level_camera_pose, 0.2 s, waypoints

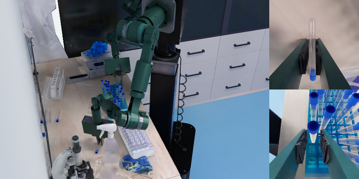R -89 1261 1687, 13 78 -61, -97 -2 -23, 23. L -175 1332 1297, 3 99 12, 96 1 -27, 11. Base. Head 12 65. Camera 1352, 0 61 80, 100 0 0
R478815672513578439403498477023 L456833574503599512596501473011 B500500500 E500500

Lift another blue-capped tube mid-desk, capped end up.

R478814673513578439403498477023 L456825577503599512596500473000
